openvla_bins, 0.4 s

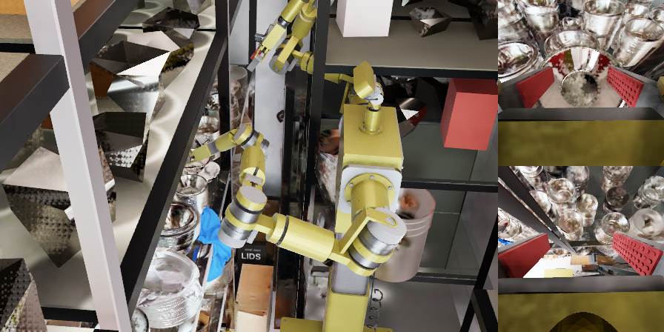R 7 -374 2078, -55 65 52, 14 -55 82, 83. L -193 -26 1900, -50 19 84, 76 -37 54, 76. Camera 1263, 0 -83 -56

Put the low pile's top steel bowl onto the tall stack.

128 128 128 128 128 128 255 126 128 123 127 126 128 254
